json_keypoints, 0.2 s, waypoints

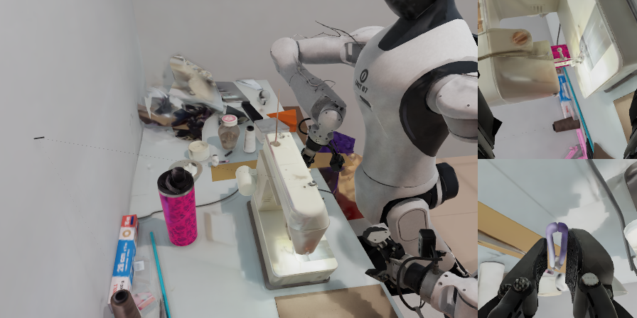R 238 -114 79, 30 -11 -95, 50 86 6, 15. L 201 330 156, 45 -85 -27, -13 24 -96, 110. Camera 585 813 819, -11 -80 -58, -99 13 0
{"right": {"points": [202.1, -100.4, 192.2, 229.5, -128.5, 77.5, 246.9, -98.6, 79.5]}, "left": {"points": [147.6, 432.3, 188.7, 192.7, 345.5, 93.6, 209.6, 314.5, 218.5]}}

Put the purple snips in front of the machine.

{"right": {"points": [186.2, -72.4, 194.1, 212.4, -98.3, 79.5, 224.9, -82.8, 80.6]}, "left": {"points": [147.5, 432.3, 188.7, 192.7, 345.6, 93.4, 209.6, 314.5, 218.8]}}
